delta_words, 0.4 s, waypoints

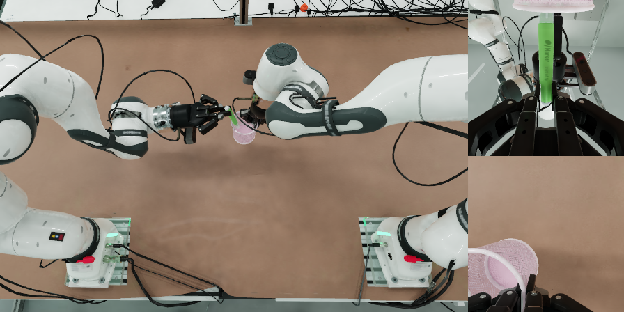R 64 864 411, -11 99 0, 99 11 -1, 6. L -32 754 404, 97 -24 0, 1 2 100, 16. Camera 1044, -1 95 33, 100 1 0

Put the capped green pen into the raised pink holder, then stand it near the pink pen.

R right 0 close 6 L right 16 down 47 away 4 tipaway 1 tipright 1 close 16
